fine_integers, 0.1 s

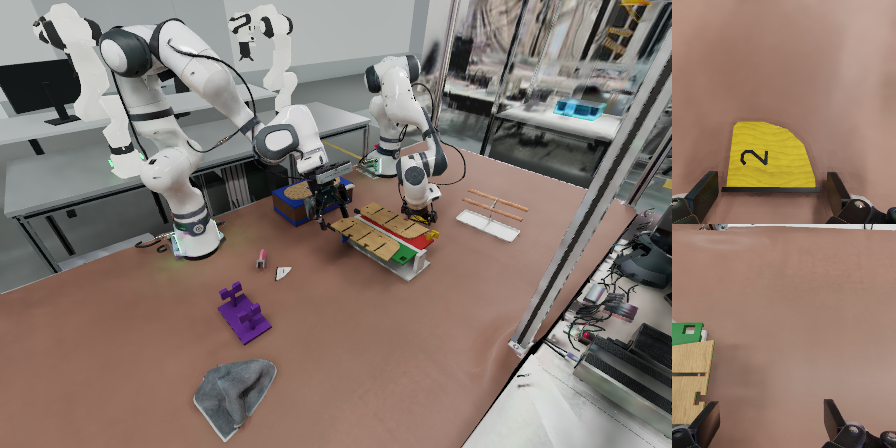R 463 -235 242, 47 4 -88, 9 -100 1, 84. L 419 281 4, -17 50 -85, 95 33 0, 85. Camera 1050 -716 775, -63 52 -58, 64 77 0
46292,-23485,24225,-30294,-1337,-7624,8437,41931,28084,407,-15402,-21632,-4424,8500

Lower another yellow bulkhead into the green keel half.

46307,-23509,24224,-30301,-1350,-7623,8497,41719,28172,519,-15353,-21607,-4366,8500
